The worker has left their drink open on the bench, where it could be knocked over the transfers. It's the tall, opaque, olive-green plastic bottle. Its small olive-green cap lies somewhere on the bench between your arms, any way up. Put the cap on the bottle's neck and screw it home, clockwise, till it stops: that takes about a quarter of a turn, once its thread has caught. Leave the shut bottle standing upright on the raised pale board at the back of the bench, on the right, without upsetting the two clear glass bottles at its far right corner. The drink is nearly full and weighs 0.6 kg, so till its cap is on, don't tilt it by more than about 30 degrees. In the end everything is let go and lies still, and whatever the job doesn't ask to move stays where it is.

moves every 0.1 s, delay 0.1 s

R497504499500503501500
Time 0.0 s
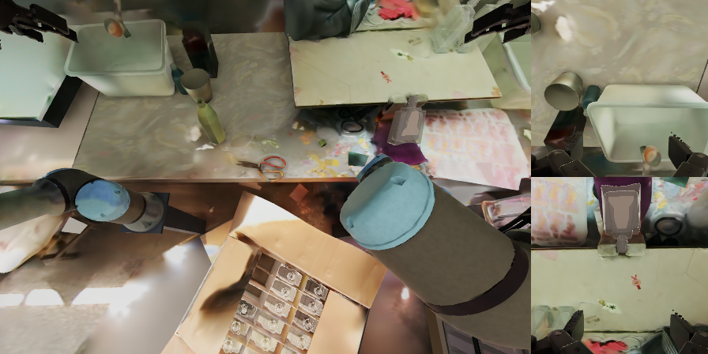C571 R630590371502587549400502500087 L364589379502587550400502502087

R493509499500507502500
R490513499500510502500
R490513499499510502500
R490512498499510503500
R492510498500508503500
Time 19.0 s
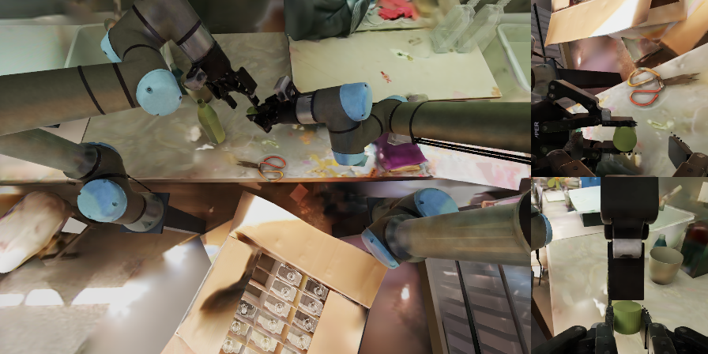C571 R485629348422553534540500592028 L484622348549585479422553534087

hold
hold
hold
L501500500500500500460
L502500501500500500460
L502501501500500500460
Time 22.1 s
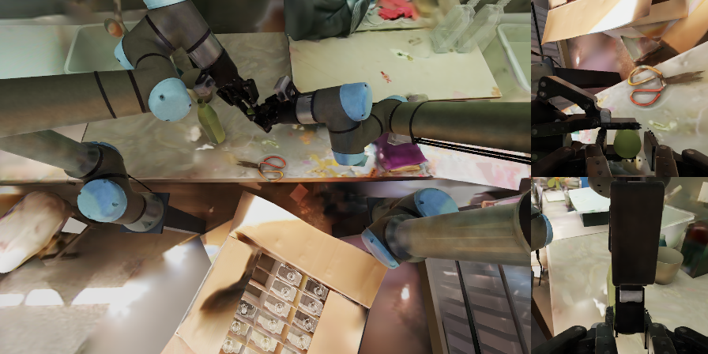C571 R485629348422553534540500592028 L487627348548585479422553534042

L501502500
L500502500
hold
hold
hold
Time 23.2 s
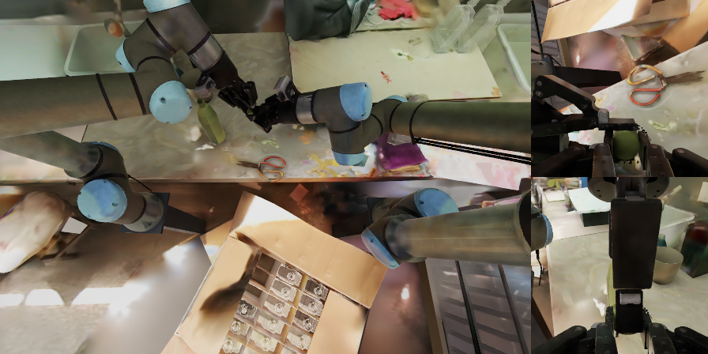C571 R485629348422553534540500592028 L487628348549585479422553534028

L501499499500500500472
hold
hold
hold
hold
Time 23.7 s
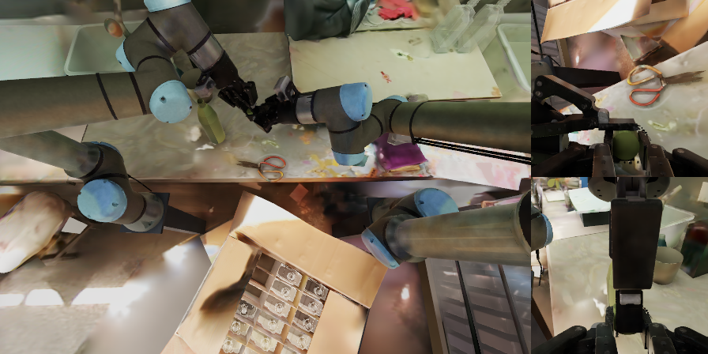C571 R485629348422553534540500592028 L487628348548585479422553534028

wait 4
R500500500500500500540
R500500500500500500540
R500500500500500500540
R500500500500500500540
R500500500500500500540
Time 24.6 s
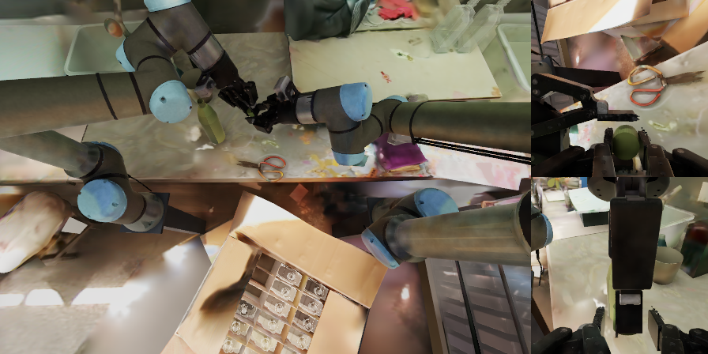C571 R485629348422553534540500592054 L488627348548585479422553534028

R500500500500500500528
R500500500500500500516
hold
hold
hold
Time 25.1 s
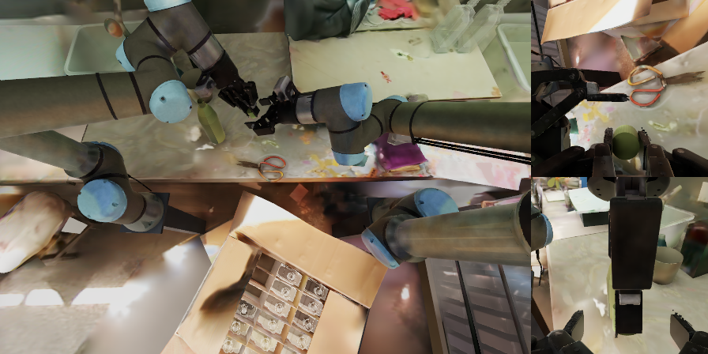C571 R485629348422553534540500592087 L488627348548585479422553534028

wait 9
L496501504501500501490
L486502514503499505490
L470503527506498511490
L454502537509497517490
L439500541511498521490
L430496541511499523490
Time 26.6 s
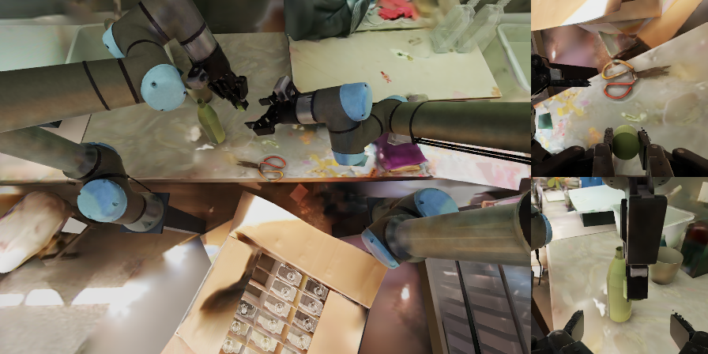C571 R485629348422553534540500592087 L476628357535593487414537536028

L425491537510501523490
L429488530508501521490
L441487522506502517490
L461491514504501511490
L482496506502501505490
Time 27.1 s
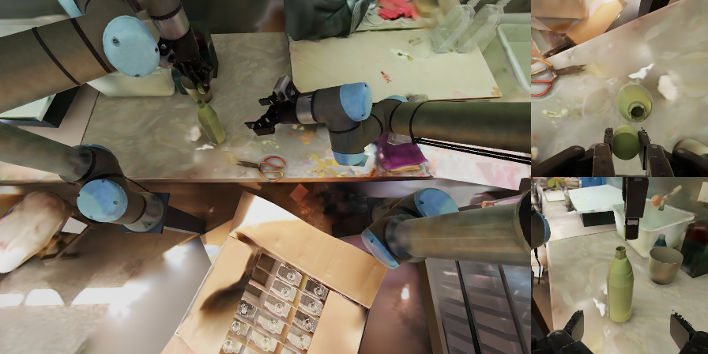C571 R485629348422553534540500592087 L445624370503600499408503540028

L495499502
hold
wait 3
R496502503501500501500
R485507510501500502500
R470515520502500503500
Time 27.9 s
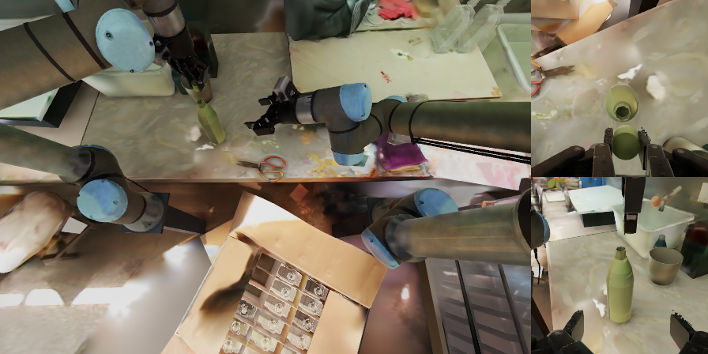C571 R484629349422553534540500592087 L442623371501600500408501540028

R457525526502500505500
R450535527503500506500
R449544523503500506500
R454546517503500506500
R463542510502500505500
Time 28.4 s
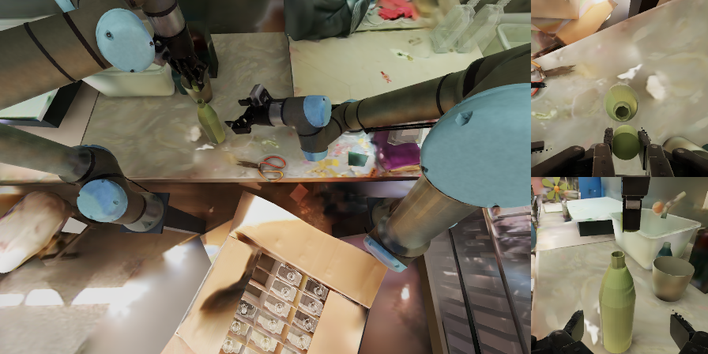C571 R465643359418545536540499592087 L442623371500600500408501540028

R477530505501500504500
R490514502
R498504501
hold
hold
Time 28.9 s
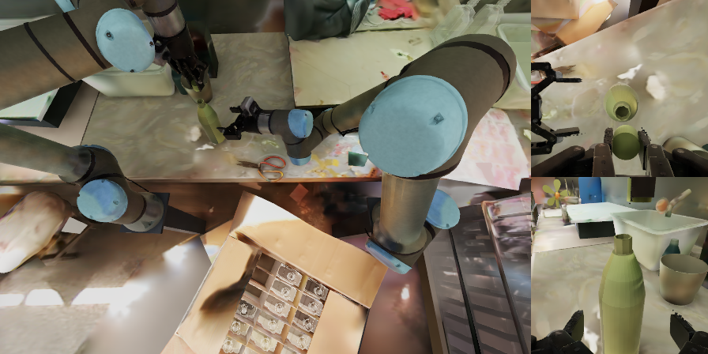C571 R457652360416540537540500592087 L442623371500600500408501540028

hold
R487505506
R460516518
R437529527
R441529523
R469517511
R492506502
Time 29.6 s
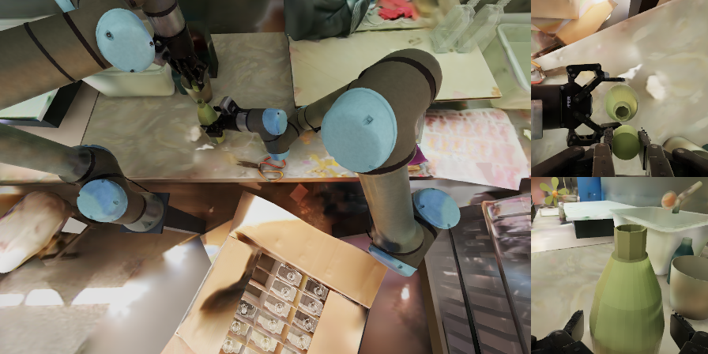C571 R438660368416540536540500592087 L442623371500600500408501540028

hold
hold
hold
R501501500500500500460 L500503498
R501500500500500500460 L499506497
R500500500500500500460 L499508496501500500490
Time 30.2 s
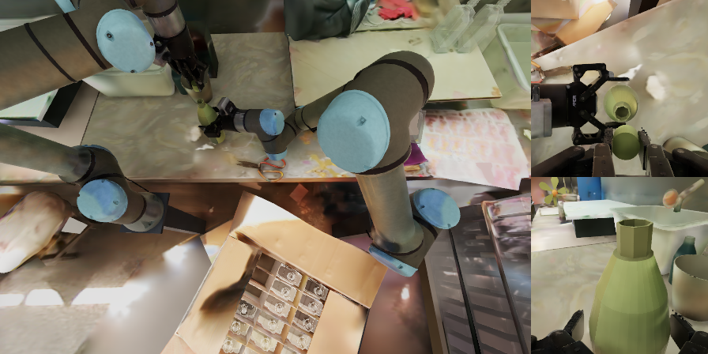C571 R437661368416540536540500592080 L442624371500600500408500540028

R500500500500500499460 L499506496
R500500500500500499460 L500505496502500500490
R500500500500500500460 L500505496
L500505496
L500504497
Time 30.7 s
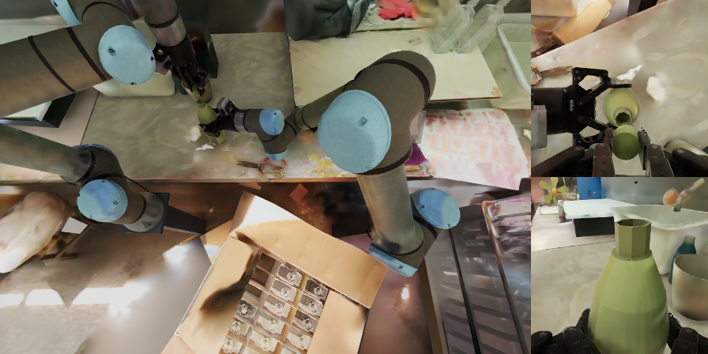C571 R437661368416541536540500592072 L442627369500600502408499540028

L500503497501500500490
L500503498
L500503497
L500502498
L500502498
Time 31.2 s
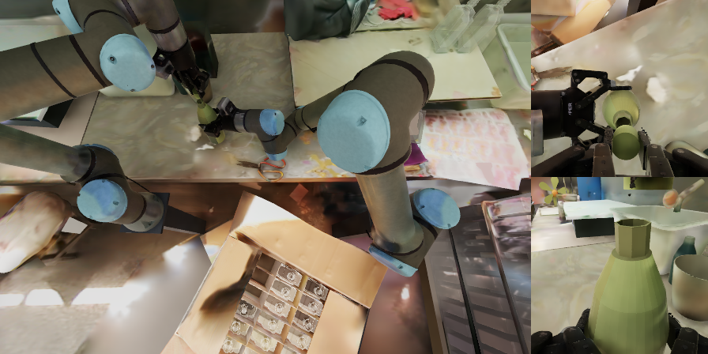C571 R437661368416540536540500592072 L442629368500600502408499540028

L500502498
L500502498501500500490
L500502498
hold
L500501498
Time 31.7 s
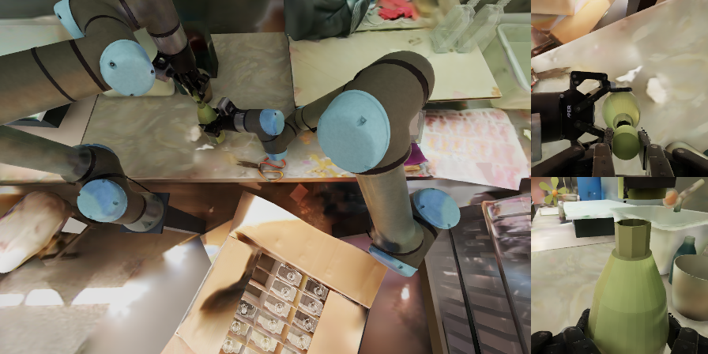C571 R437661368416540536540500592072 L441630368500600503408498540028

L500501498
L500502498
L501502498
L501502498501500500490
L500502498
